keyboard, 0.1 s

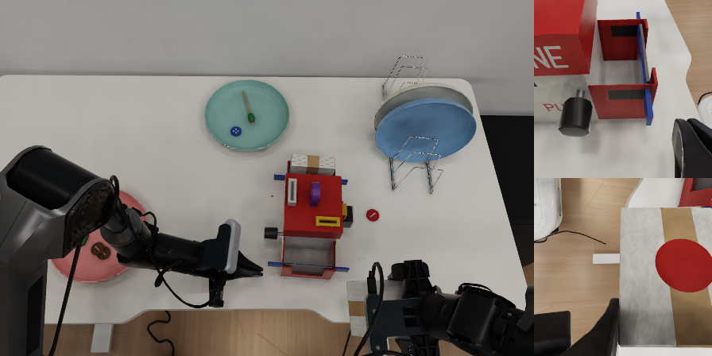R 224 685 112, -6 97 23, -7 -24 97, 88. L -5 777 193, 85 53 -7, -7 -1 -100, 2. Camera 854, 2 90 44, 100 -2 0

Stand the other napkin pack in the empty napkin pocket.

R> a6 r1 w5 i1 q3 l2 x6 L> x1
